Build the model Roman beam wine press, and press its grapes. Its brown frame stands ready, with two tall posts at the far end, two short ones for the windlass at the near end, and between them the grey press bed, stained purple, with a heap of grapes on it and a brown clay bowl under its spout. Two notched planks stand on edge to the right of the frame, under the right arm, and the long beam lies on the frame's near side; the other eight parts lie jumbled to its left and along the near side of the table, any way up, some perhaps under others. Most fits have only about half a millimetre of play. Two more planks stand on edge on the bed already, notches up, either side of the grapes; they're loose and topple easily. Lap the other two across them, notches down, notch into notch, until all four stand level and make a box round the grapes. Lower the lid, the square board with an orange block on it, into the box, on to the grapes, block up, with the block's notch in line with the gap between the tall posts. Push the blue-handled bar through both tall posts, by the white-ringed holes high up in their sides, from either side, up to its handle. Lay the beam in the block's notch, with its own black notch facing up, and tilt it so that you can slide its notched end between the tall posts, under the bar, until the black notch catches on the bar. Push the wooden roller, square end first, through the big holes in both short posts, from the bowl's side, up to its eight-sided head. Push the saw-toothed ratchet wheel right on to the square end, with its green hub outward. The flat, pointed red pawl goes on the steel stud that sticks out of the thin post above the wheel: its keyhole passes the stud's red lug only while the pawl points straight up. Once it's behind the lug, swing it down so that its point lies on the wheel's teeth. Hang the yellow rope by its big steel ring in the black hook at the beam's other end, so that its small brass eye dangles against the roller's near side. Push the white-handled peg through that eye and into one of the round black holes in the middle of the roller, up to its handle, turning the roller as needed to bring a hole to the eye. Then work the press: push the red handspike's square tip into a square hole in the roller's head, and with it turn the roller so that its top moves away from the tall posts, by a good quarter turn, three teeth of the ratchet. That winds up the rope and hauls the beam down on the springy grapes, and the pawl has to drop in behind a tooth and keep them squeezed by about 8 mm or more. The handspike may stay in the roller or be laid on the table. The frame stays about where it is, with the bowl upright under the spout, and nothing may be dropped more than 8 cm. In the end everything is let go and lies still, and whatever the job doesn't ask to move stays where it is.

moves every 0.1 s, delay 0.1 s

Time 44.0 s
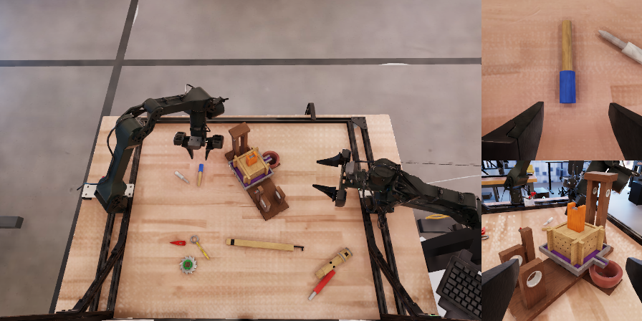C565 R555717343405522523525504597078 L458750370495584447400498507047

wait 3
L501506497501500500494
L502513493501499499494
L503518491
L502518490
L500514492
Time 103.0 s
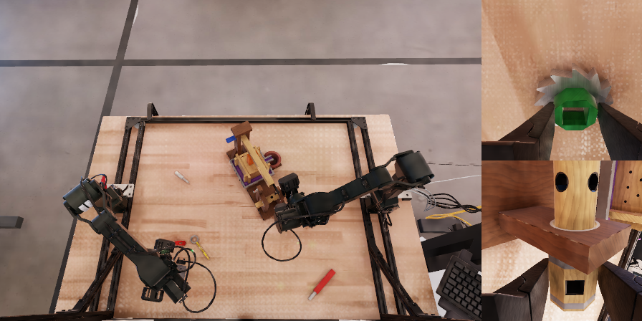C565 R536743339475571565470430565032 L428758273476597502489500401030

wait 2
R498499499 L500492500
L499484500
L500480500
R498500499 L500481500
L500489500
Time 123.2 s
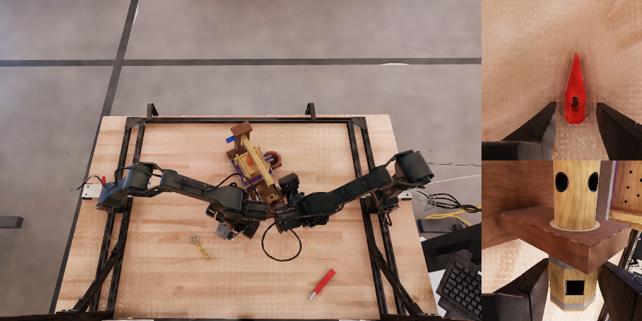C565 R536743339475572565470430565032 L490757310496600491411501546028

L500475501501501499518
L501477501504502498511
L500482500507504498500
L501490500505502498500
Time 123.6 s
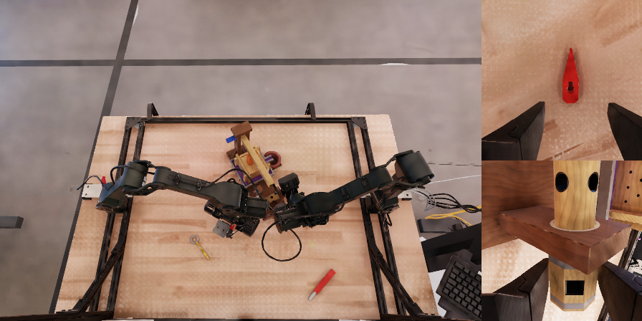C565 R536743339475572565470430565032 L490749310498600496412500548045

L501496500
hold
hold
hold
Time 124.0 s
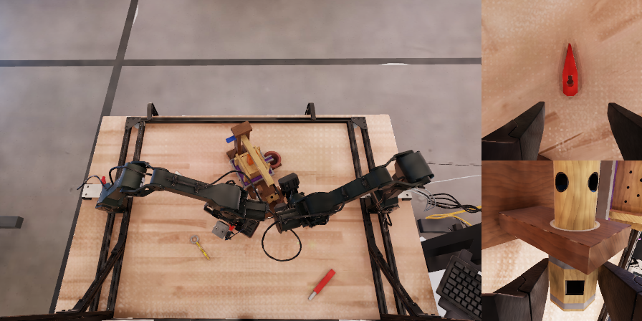C565 R536743339475572565470430565032 L490748311498600498413500549045

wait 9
L500508499500499500495
L501515499500498500495
L500522499500497501500
L500525500
L500519499
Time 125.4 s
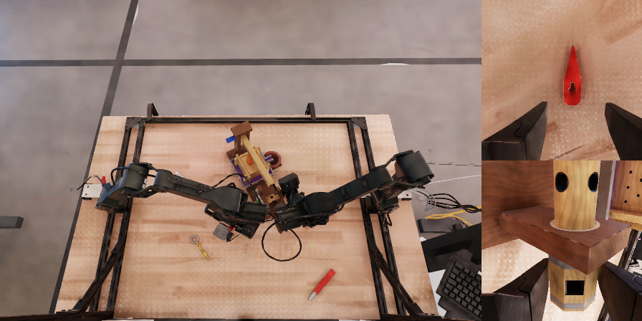C565 R536743339475572565470430565032 L490755310498600498411500546041

L500515499
L500510499
L499509500
L500504500
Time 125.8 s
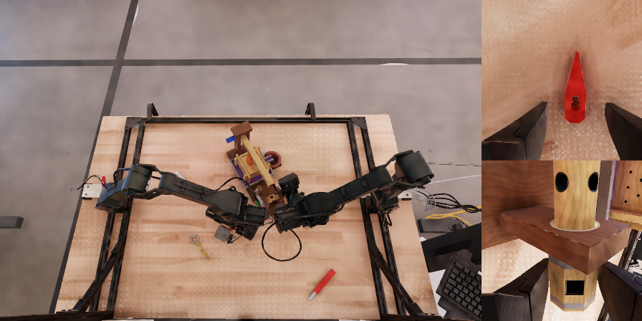C565 R536743339475572565470430565032 L490760310498600498411500546041

hold
L500501500500499500466
L499501500500499500466
L500501500500500500478
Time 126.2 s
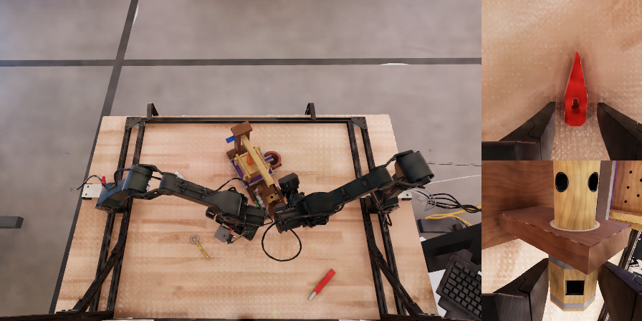C565 R536743339475572565470430565032 L490760310498600498411500545016

L500500500500500500492
R498499499 L500500500500500500492
R498499499 L500499500500500500492
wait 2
R498499498
hold
R498499499 L500492500
L500484500
L500481500
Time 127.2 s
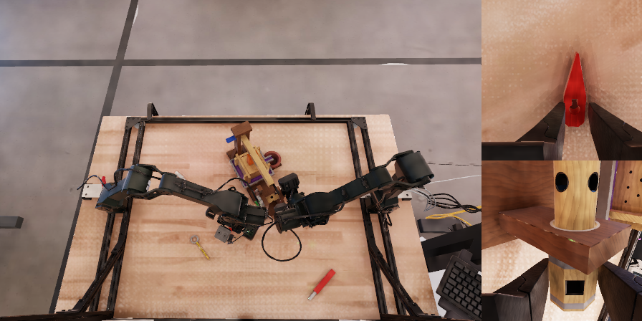C565 R536743339475572565470430565032 L490757310499600498411500545016

L500482500
L500489500
L500496500
hold
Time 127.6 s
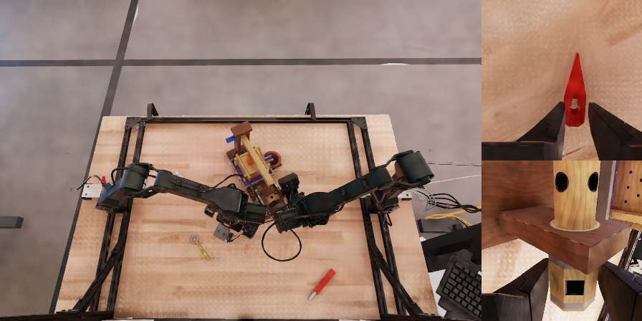C565 R536743339475572565470430565032 L490753310498600498411499545016

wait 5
L493500506499494500490
L487498512498487500490
L479498520496478501490
L474497526495472500490
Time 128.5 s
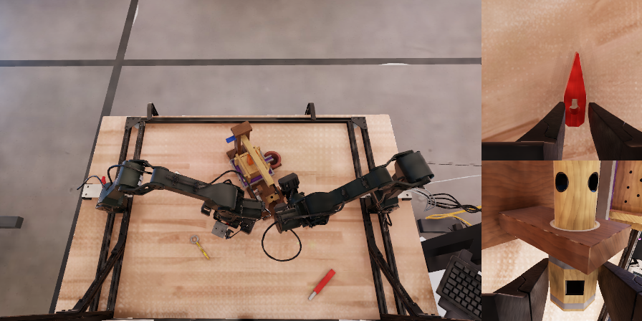C565 R536743339475572565470430565032 L485752314498600495405500531016

L475498525496474500490
L478498521496478500490
L486508512497486501490
L492517507499492501490
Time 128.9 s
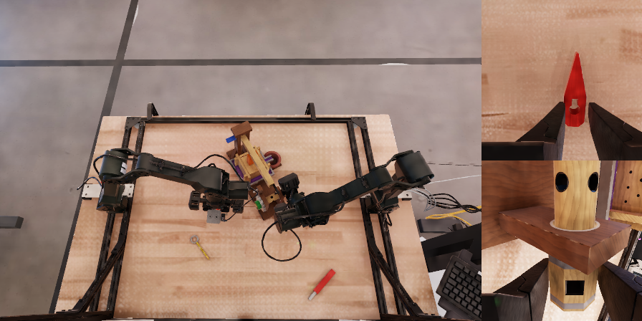C565 R536743339475572565470430565032 L477752323500599490400500499016

L498518503
L500516501
L500511500
L500508500
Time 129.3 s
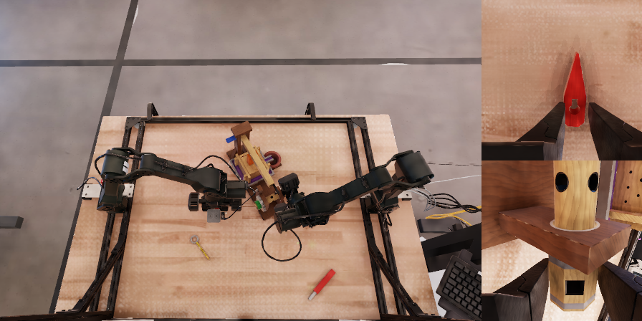C565 R536743339475572565470430565032 L476759324500600490400500497016

L500504500
hold
hold
hold
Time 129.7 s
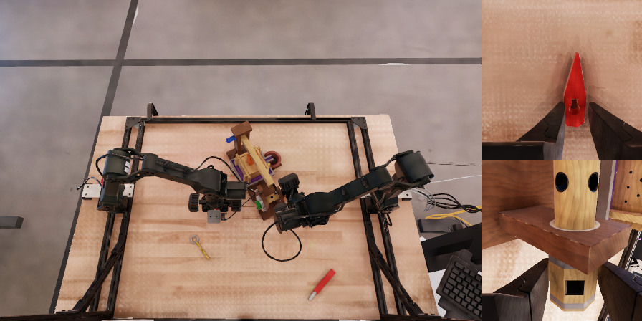C565 R536743339475572565470430565032 L476760324500600490400500497016

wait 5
R498499499
L499500500500500500514
L500500500499500499514
L499501501500500500511
hold
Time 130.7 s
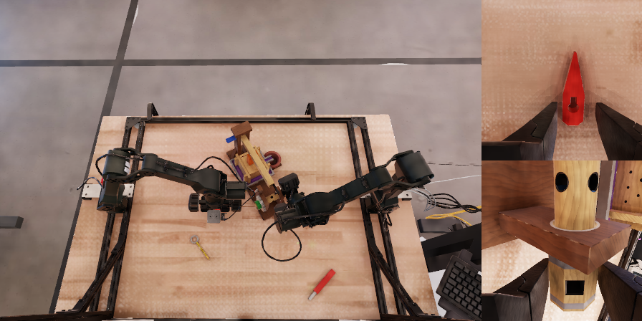C565 R536743339475572565470430565032 L476760324501599490400500497028

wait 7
R498500499
hold
L500493500
L499487500
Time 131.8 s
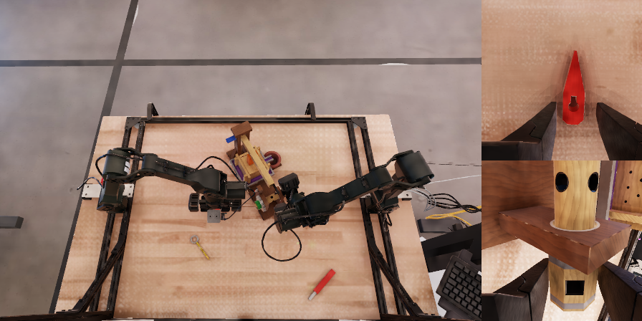C565 R536743339475572565470430565032 L476759324501600490400501497028

L500478501
L500474502
L501477500504501501518
L501481498508502501518
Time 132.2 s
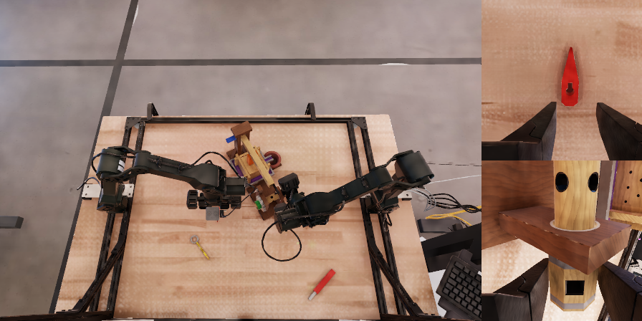C565 R536743339475572565470430565032 L476750324500600491400500498035

L501490499506501500511
R499499498 L500498500
hold
R498500499
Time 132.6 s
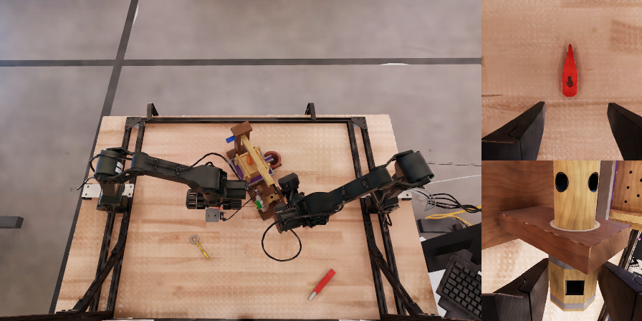C565 R536743339475572565470430565032 L476748324500600497400499499045

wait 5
L501507500501500500495
L501516499500499500495
L501522500
L501523500
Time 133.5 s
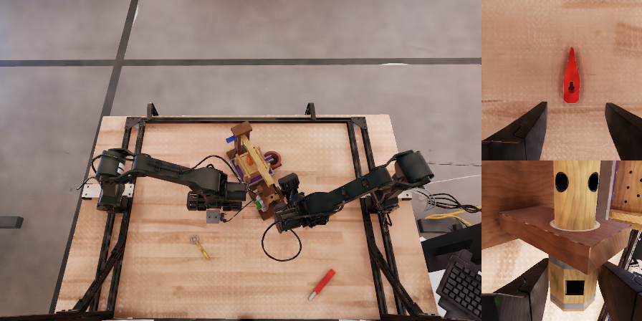C565 R536743339475572565470430565032 L476753324500600497400500498041

L500519500
L500515500
L499511501
L500508500
